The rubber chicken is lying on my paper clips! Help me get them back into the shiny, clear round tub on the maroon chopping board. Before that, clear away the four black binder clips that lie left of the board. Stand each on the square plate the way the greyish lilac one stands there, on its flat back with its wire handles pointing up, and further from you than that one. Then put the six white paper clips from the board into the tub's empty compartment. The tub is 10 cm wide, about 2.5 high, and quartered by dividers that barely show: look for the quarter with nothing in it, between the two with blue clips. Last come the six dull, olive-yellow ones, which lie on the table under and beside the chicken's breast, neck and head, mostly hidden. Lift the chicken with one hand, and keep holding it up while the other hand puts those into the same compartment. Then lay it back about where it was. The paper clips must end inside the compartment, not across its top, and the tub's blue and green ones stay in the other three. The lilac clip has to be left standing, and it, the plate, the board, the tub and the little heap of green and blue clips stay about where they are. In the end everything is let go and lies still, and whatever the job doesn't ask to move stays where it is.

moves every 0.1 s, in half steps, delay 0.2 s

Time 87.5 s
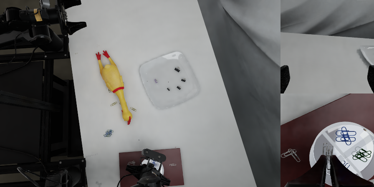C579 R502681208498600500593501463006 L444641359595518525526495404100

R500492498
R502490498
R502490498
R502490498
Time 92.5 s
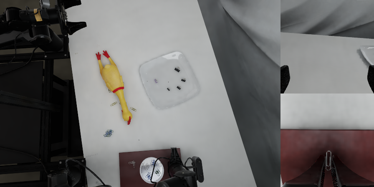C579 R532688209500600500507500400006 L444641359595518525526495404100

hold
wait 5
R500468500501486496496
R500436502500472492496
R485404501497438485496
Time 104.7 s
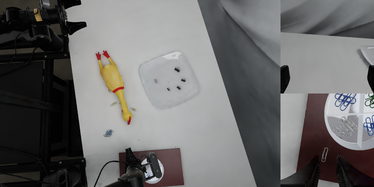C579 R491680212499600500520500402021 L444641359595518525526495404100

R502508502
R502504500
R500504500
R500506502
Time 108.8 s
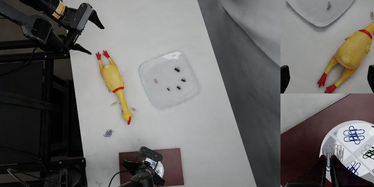C579 R501681209502600499591498459006 L461639323547586481449509415100

R502494500 L523582417541566549500
R502494500 L521596427541566547500
R502496500500500502514 L514600450533554537500
R500498500500500500507 L508598469527542530500
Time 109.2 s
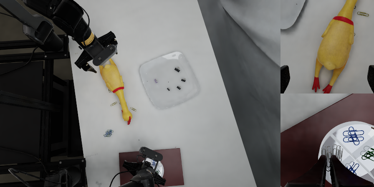C579 R502681209502600499591498459006 L466652308514599490420505440100

L502562488515524517500
L499528496509514508500
R498480500 L498504498504506501500
R498460500
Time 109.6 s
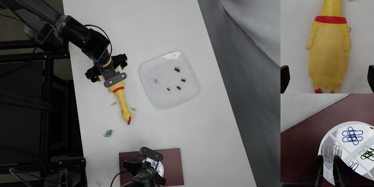C579 R502681209501600499591499459012 L468665304500600499411499454100

R500442500
R502434500
R502452500
R500474500
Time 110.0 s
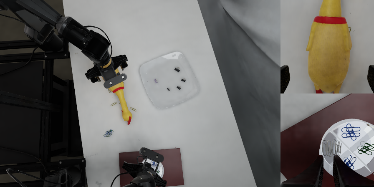C579 R502674209501600499591499459012 L468664304501600499411500455100

R500488500
R500492500
R502494500
R502494500
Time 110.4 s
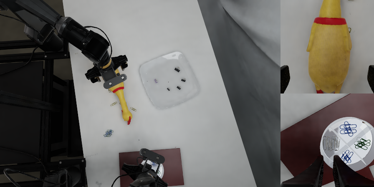C579 R501672209500600499591499459012 L468664304501600499410501456100

R502494500
R502496500
hold
hold
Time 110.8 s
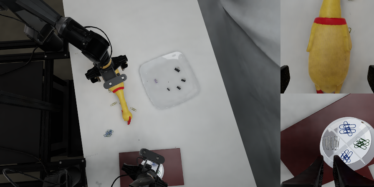C579 R501671209501600499591499460012 L468664304501600499410501456100

hold
L500532498
L501564496
L501586494
L504592493
L504576493
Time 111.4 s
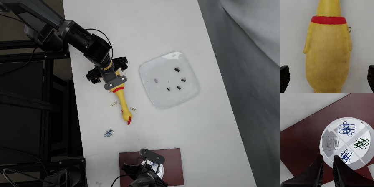C579 R502671209501600499591498460012 L467671304499600501410499456100

L503562496
L502538498
L502520498
L500510498498500500460
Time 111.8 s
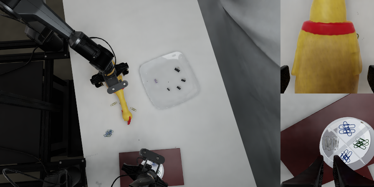C579 R502671209501600499591498460012 L467682303499600501410500457100

L500506500498500500460
L500506500498500500464
L500504500498498500482
L500504500498498500491
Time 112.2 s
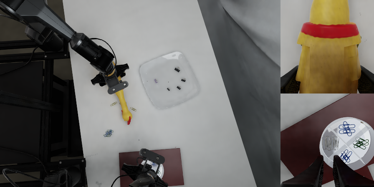C579 R502671209501600499591498460012 L468682303500600501410500457059

L500504500498498500495
L500504502500498500495
L500502500500498500495
L498502500500500500506
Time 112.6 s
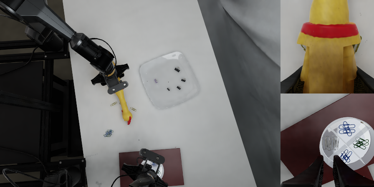C579 R502671209501600499591498460012 L468683303500600500410500457054

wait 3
L500464502
L500430502
L500402512500496502500
L504382521498492500500
L509400565500478500500
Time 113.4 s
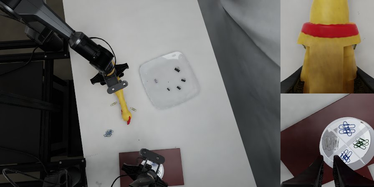C579 R502671209501600499591498460012 L467678303499600501410499457054

L511422606502466500500
R489500555500462500513 L513448635502454500500
R480500610500422498513 L511464647502450500500
R471500651501392496507 L508474651502448500500
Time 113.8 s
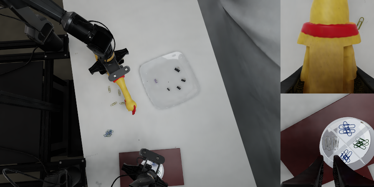C579 R501671210501600499593498463018 L470666317499600500418499442054

R469500663501384494500 L508476651502448500500
R468500665502386492500 L506474650502448498500
R470504665502390490500 L506474650502448498500
R472518656502398492500 L506474650503448496500
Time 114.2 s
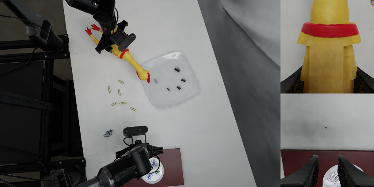C579 R496670236504600501597496525025 L472664341498600499440498420054

R474532646501404496500 L510474651503450495500
R479548614498424502500 L509476604503468495500
R484558587495440505500 L505482554504486499500
R486566567493452507500 L501484516
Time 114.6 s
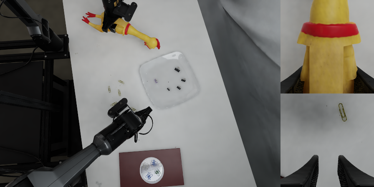C579 R492673259505600503569494572025 L473662364501600499466499406054

R490570557493458507500 L501486506
R492550537497472505500 L501486504
R496528522500486502500 L503486505
R498512510 L501488504
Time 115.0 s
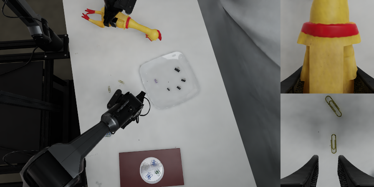C579 R490683268501600500549500587025 L473662366500600499467499405054

R499508506 L502492502
R499508506 L500496502
R499508504
R500508502
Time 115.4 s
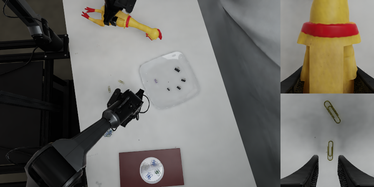C579 R490683269501600500548499588025 L473661366500600500467500406054

R498506502
hold
hold
hold
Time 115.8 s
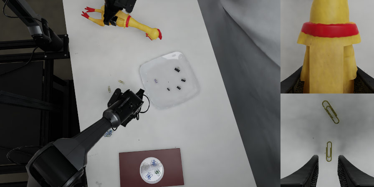C579 R491684269501600500548499588025 L473661366500600500467500406054

hold
R496516501
R493530503498498502500
R494536501
R495534497
R496522497
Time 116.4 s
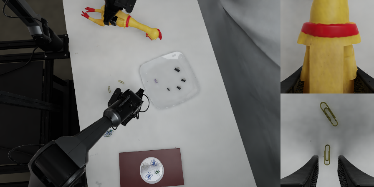C579 R490687270501600500547499588025 L473661366500600500467500406054

R498510498
R498504498
R499504496
R499504496
